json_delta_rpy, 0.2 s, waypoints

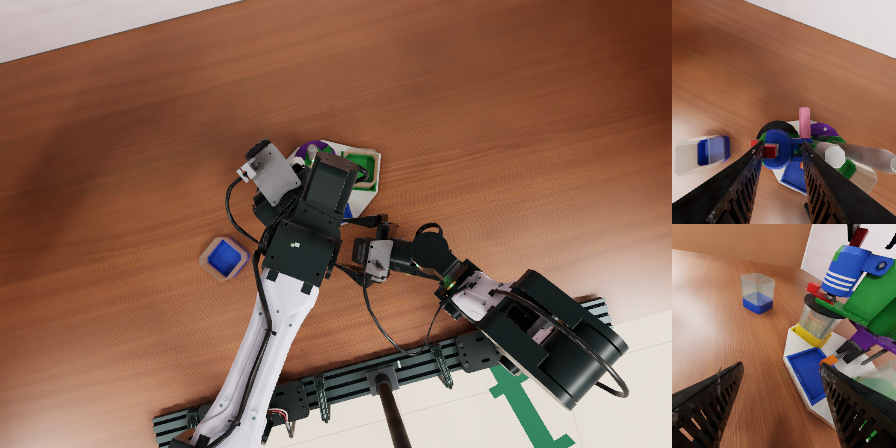R 261 7 59, 44 83 -33, 90 -40 19, 80. L 381 84 172, 57 24 -79, 41 -91 2, 40. Camera 263 22 888, 4 -1 -100, -26 -97 0

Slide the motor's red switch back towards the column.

{"right": {"position": {"x": 17.3, "y": 3.0, "z": 11.4}, "rotation": {"roll": 1.5, "pitch": 7.4, "yaw": -26.0}, "grip": 0.55}, "left": {"position": {"x": -1.3, "y": 4.6, "z": 0.0}, "rotation": {"roll": 1.5, "pitch": 0.2, "yaw": 0.1}, "grip": 0.43}}
